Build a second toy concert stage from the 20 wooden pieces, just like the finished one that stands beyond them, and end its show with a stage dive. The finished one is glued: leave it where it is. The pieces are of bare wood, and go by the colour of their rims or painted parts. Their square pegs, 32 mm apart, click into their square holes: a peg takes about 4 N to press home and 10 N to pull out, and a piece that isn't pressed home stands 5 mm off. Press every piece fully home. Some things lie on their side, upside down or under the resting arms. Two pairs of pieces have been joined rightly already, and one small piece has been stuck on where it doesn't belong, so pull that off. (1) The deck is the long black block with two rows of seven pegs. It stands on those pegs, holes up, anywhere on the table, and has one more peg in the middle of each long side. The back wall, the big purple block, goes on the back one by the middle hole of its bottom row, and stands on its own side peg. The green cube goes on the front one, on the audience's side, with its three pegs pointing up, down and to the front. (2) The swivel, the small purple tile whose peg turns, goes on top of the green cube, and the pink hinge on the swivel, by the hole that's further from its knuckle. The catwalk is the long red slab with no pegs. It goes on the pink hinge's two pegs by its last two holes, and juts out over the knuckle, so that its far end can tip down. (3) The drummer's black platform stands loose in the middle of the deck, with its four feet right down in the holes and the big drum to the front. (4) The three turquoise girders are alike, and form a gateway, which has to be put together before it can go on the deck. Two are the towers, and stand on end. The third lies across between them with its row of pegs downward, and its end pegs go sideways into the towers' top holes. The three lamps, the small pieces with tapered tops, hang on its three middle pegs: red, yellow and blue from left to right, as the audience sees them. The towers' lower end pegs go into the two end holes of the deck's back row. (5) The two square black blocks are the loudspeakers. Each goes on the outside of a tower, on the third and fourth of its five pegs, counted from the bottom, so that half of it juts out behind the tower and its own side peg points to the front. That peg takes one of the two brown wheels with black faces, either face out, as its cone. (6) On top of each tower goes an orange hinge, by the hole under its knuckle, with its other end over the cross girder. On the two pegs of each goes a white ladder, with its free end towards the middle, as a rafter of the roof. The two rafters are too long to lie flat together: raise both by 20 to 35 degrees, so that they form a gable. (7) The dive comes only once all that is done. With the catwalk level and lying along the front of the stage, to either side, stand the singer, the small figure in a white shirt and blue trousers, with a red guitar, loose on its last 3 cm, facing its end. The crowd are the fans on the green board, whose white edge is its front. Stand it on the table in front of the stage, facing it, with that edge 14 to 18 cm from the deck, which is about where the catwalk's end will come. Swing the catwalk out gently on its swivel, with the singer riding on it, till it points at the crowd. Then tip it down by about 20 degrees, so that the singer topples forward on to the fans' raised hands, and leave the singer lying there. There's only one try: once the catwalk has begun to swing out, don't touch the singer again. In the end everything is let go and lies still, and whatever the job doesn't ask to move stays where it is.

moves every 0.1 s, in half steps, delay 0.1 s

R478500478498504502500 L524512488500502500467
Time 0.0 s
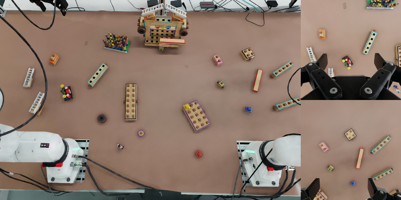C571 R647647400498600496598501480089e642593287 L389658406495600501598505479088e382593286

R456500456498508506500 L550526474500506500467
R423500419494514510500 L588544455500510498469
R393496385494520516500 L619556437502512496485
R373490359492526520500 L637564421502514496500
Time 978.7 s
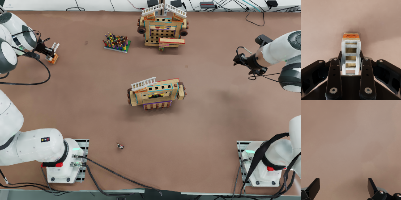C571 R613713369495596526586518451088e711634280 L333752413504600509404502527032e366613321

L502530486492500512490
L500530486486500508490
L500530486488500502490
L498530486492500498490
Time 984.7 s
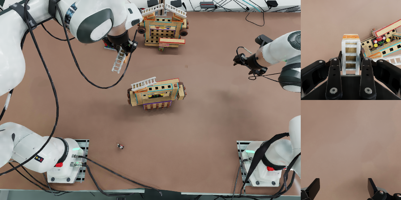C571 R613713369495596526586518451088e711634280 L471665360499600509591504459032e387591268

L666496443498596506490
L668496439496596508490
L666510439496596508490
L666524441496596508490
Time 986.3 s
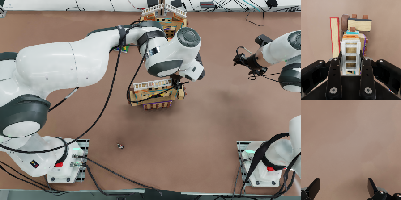C571 R613713369495596526586518451088e711634280 L520697342499600507520507402032e413602291

L498494490502508498490
L494494492502506498490
L492496494
L492498498
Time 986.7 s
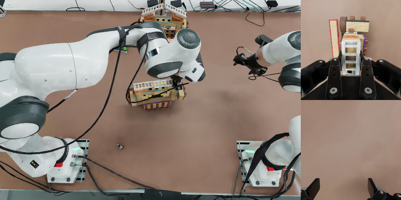C571 R613713369495596526586518451088e711634280 L521696341500600508516508402032e412602290

L494500498
hold
L502504498
L504502498
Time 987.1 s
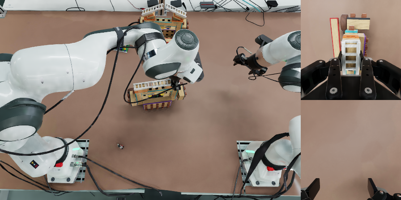C571 R613713369495596526586518451088e711634280 L519696341500600509516509402032e411601289

L506502498
L506502496
L506502496
L506502496
L504502498
L504500500
hold
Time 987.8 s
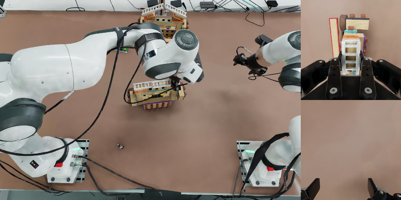C571 R613713369495596526586518451088e711634280 L520696341500600508516508402032e412601289

hold
L502506500
L502512500
L502516500
L500520500502498498490
L498520500
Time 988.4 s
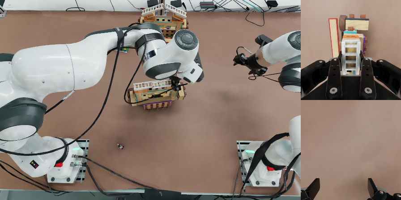C571 R613713369495596526586518451088e711634280 L520697341501600508517508402032e412601289

L496520498
L496516498
L494516498
L494514498
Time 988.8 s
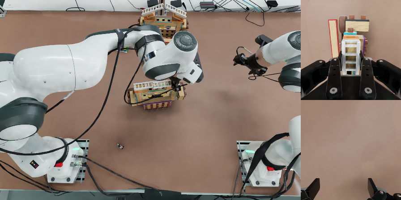C571 R613713369495596526586518451088e711634280 L520698341502600508516508402032e412601290

L494512498
L494512498
L494512498
L494510498
L494510498
L494510498
L494510498
L494510498
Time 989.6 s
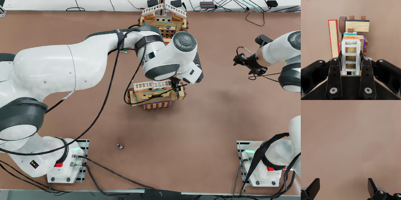C571 R613713369495596526586518451088e711634280 L520698341502600508516508402032e412601290

L494510498
L494510498
L494510498
L494510498
L494510498
L494508498
L496508500
L498508502
L500508504
L500508506
L502508508
L504508510
L506508512
L508510514
L508510516
L510510520
L510510518
L510510518
L510510518
L510510518
L510510518
L510510518
L510510518
L510510518
L510510518
L510510518
L510510518
L510510518
L510510518
L512506520
L512504520
L514504522
L514506524
L516506524
L516508524
L514510522
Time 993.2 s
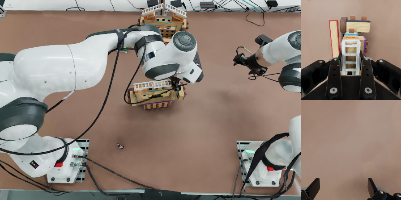C571 R613713369495596526586518451088e711634280 L521698342502600509517508402032e412601290

L514510520
L512510520
L512510520
L512510518
L512510520
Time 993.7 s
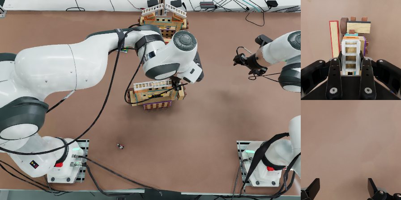C571 R613713369495596526586518451088e711634280 L521698342503600508517508402032e412601290

L510508518
L506504516
L506504514
L506504514
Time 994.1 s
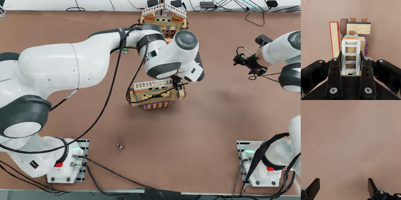C571 R613713369495596526586518451088e711634280 L522699343502600508517507402032e413602291

L506504512
L506504512
L506504512
L506504512
L506504512
L506504512
L506504512
L506504512
L500502506496500506490
L496500498492500510490
L496502500486500514490
L498504500482500516490
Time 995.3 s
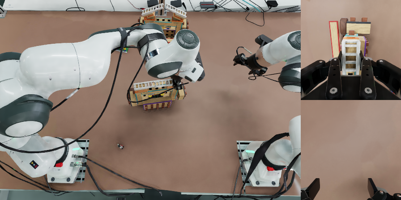C571 R613713369495596526586518451088e711634280 L522699343500600507517507402032e414603292

L496508502484500514490
L496514500484502512490
L494520496488502510490
L492524494490502510490
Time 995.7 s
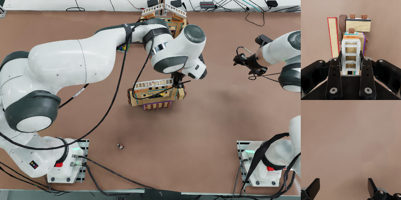C571 R613713369495596526586518451088e711634280 L521699343494600502518503402032e417606295

L490530492490504508490
L488534492490504508490
L488534492492504504490
L486534492492504500490
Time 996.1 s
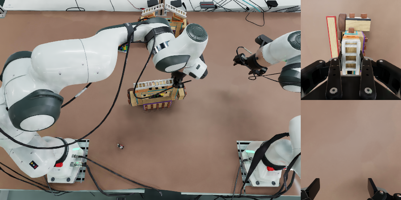C571 R613713369495596526586518451088e711634280 L521699343492600501518502402032e418607296

L486534492498504502490
L488534490502504504490
L490534490500504510490
L490532492498502516490
L490532496490502516490
L490530500484502514490
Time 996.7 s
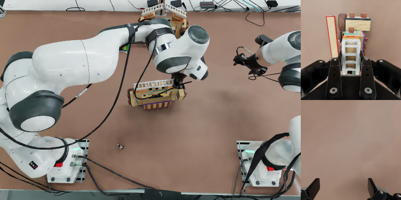C571 R613713369495596526586518451088e711634280 L522699342491600502518503402032e419607296

L488532500482502506490
L488532500482502496490
L486534498488502490490
L486534494494502486490
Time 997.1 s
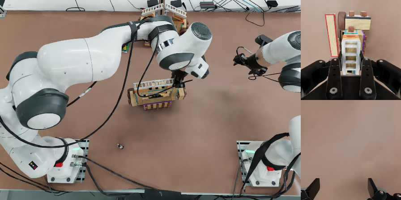C571 R613713369495596526586518451088e711634280 L521699343489599498518500402032e421609297

L486534488502504492490
L486534484506504500490
L488534488500504504490
L488532492496504508490
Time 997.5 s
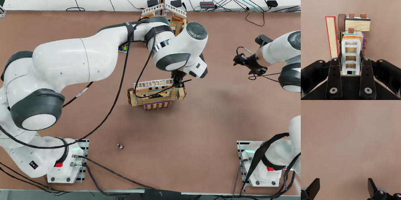C571 R613713369495596526586518451088e711634280 L522699343492600499518501402032e419607296

L492526496496502506490
L496518498496502506490
L498514500496502504490
L500510502498502500490
L500510500
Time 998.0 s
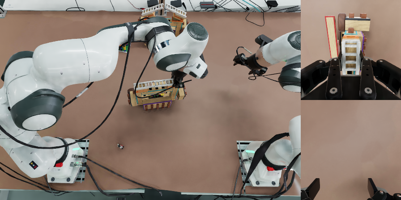C571 R613713369495596526586518451088e711634280 L522699343492600499518501402032e419608296

L500510500
L500510500
L500510500
L500510500
L500510500
L500510500
L500510500
L500510500
L500510500
L500510500
L500510500
L500510500
L498508500496506498490
L496506500494508494490
L494512498494508496490
L490518498492508498490
L488524494492506500490
L486530492492506502490
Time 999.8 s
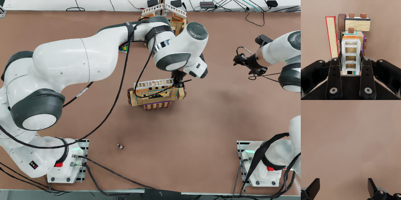C571 R613713369495596526586518451088e711634280 L522699343492600499518501402032e419608296

L488530492494506508490
L488530490496506512490
L490528492492506516490
L490528496488506518490
L488528500484504510490
L488528500482504502490
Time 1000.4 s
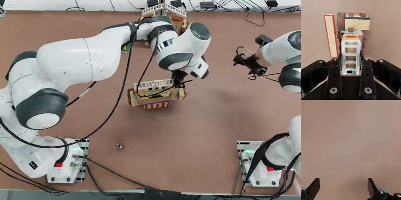C571 R613713369495596526586518451088e711634280 L521700343489599498517500401032e421609297

L486530498488506494490
L486530496492506488490
L486530490500506490490
L484530486506506492490
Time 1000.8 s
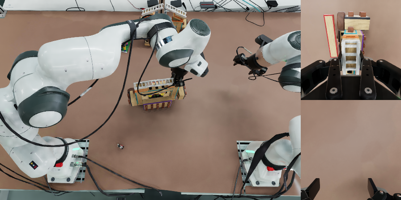C571 R613713369495596526586518451088e711634280 L522700344490599496517498402032e420609298

L486530486508506500490
L488528488508504510490
L488526492500504514490
L488526496492502514490
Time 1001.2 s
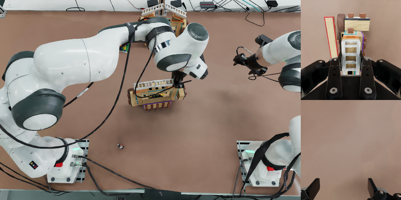C571 R613713369495596526586518451088e711634280 L522700342491600500516502401032e420608296

L488526498490502508490
L486526498490502502490
L490520498492502500490
L494514500492502500490
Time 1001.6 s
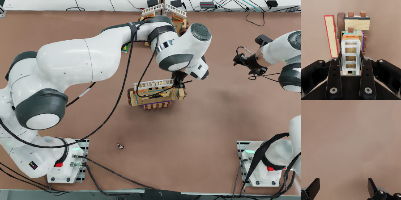C571 R613713369495596526586518451088e711634280 L522700343489599499516501401032e420609297

L496510502494502496490
L498504502494502492490
L498506502494502492490
L498506502494502494490
L498506502494504494490
L498506500494504494490
L498506500494504494490
L498506500496504494490
L498506500496504494490
L498506500496504494490
L498506500496504494490
L498506500496504494490
L498506500496504494490
L498506500496504494490
L498506500496504494490
L500502500496504494519
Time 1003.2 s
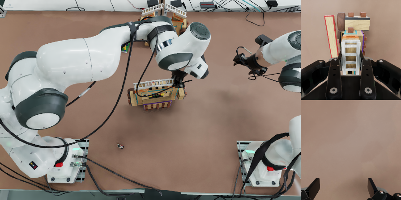C571 R613713369495596526586518451088e711634280 L522700343490599499516500401032e420609297

L502500500496504494519
L502500500496504494519
L500498500496504494512
L498490498496504496500
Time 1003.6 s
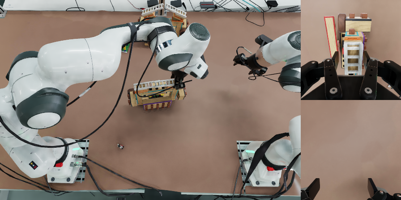C571 R613713369495596526586518451088e711634280 L522702344490600498517500401051e421609298

L496482496496504496500
L496480492496504496500
L498480490496502496500
L496484490
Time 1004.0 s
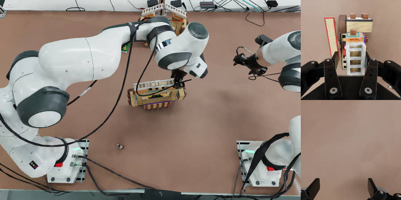C571 R613713369495596526586518451088e711634280 L522702344491600497515499401051e420609298

L496490492
L494498494
L494502496
L496504498
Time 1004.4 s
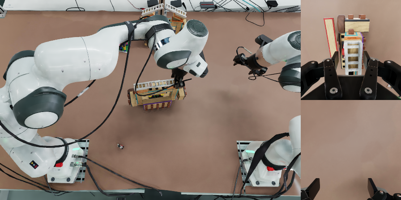C571 R613713369495596526586518451088e711634280 L522699343493600497515498401051e419608297

L498504500
hold
hold
hold
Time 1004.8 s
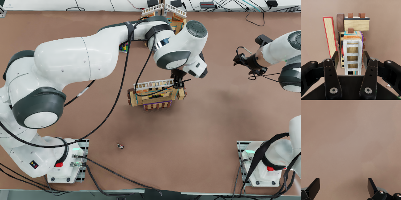C571 R613713369495596526586518451088e711634280 L522700343492600496515498401051e419608297

hold
L504476500500500500505
L506452500500500500505
L494442498504500484500
L480440496508500468500
L464458496512500458500
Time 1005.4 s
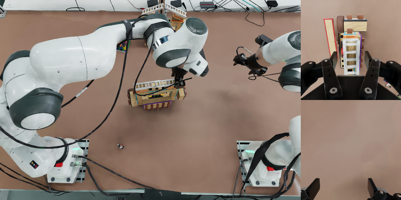C571 R613713369495596526586518451088e711634280 L523695343497600497515497401056e417606295

L442478494514500458500
L440506490512500472500
L454526490510500486500
L474526490506500494500
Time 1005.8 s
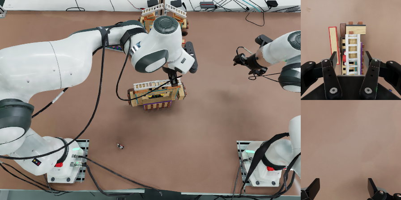C571 R613713369495596526586518451088e711634280 L517692343518598502515500401056e405597286

L496518492
L506508496
L508500498
L510496500
